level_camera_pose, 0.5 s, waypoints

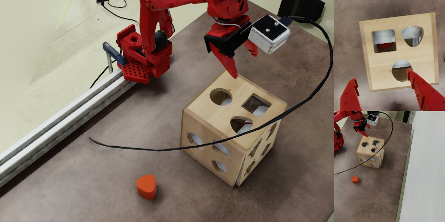R 125 479 431, 29 92 -27, -68 0 -73, 53. Camera 696, 0 82 58, 100 0 0
R531620358529592473432500427053

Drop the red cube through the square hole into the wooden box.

R531620358529592473432500427054
